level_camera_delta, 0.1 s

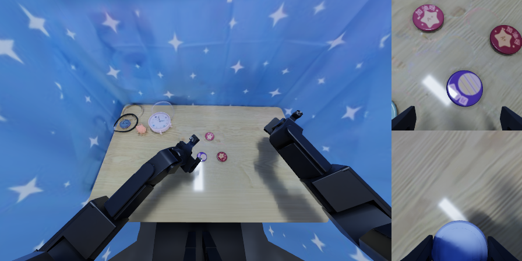R 380 526 297, 28 87 42, 68 13 -72, 43. L -3 530 185, 53 74 41, 66 -6 -75, 69. Base. Camera 613, 1 87 50, 100 -1 0

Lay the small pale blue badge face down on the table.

R522512498498504491457 L504507491497501507501 B500500500
